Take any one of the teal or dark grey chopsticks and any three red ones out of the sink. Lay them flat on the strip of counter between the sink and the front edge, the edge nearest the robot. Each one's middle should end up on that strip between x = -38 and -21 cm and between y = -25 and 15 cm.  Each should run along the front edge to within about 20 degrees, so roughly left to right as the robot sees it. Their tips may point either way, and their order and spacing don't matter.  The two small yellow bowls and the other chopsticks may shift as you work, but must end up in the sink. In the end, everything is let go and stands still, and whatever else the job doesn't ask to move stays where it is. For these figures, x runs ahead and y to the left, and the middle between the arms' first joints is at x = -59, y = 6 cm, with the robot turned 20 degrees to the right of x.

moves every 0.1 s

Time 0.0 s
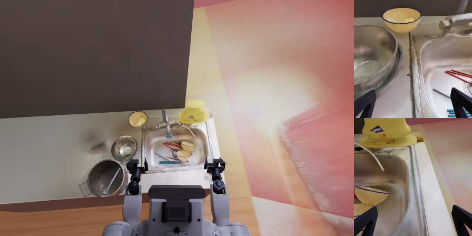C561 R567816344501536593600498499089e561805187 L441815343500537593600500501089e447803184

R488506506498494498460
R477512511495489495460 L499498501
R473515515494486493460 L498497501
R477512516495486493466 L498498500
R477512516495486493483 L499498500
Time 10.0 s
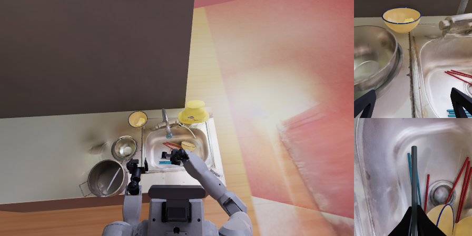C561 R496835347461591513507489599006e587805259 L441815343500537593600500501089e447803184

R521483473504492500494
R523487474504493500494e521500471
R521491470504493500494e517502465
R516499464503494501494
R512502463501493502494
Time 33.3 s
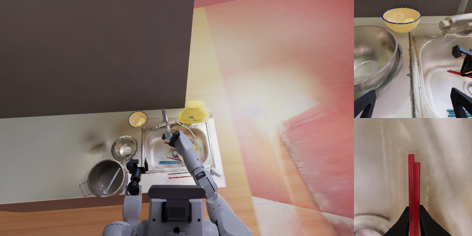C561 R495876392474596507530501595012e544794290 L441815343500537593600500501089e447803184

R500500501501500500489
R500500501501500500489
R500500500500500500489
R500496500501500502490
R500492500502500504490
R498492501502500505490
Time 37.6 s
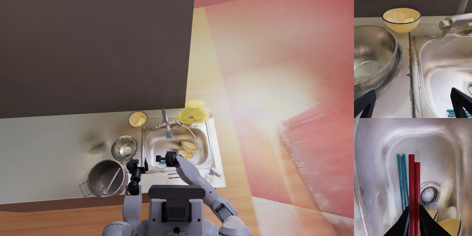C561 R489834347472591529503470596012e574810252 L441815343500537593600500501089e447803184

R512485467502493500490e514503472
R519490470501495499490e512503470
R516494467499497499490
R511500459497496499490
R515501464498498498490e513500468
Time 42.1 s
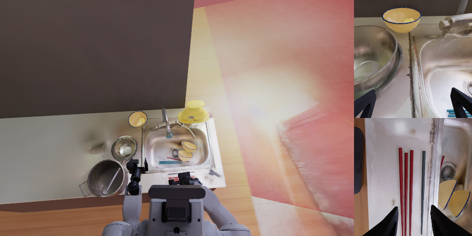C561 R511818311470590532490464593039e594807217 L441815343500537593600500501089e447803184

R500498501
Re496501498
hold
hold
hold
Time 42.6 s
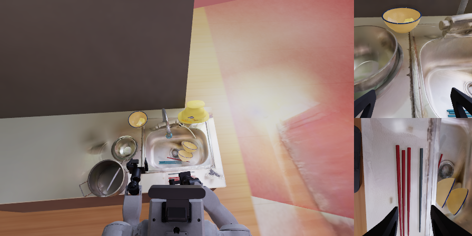C561 R512817312471590533490463592039e594807217 L441815343500537593600500501089e447803184

hold
hold
hold
hold
hold
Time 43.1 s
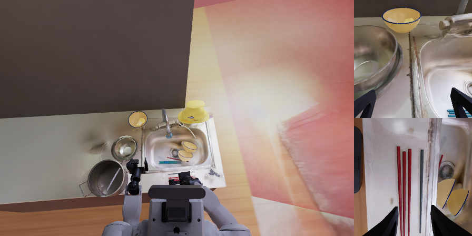C561 R511817311470590533490463592039e593807217 L441815343500537593600500501089e447803184

hold
hold
hold
hold
hold
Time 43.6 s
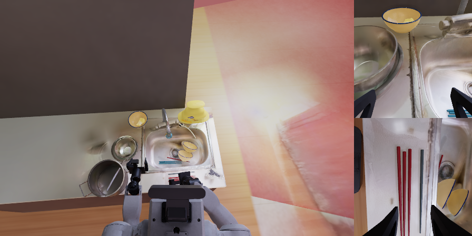C561 R511817311470590533490463592039e593807217 L441815343500537593600500501089e447803184

hold
hold
hold
hold
hold
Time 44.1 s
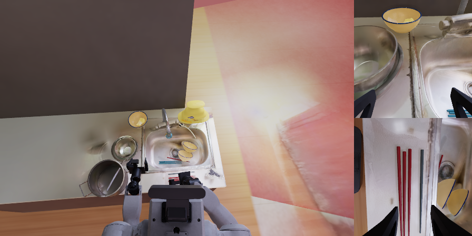C561 R511817311470590533490463592039e593807217 L441815343500537593600500501089e447803184

done
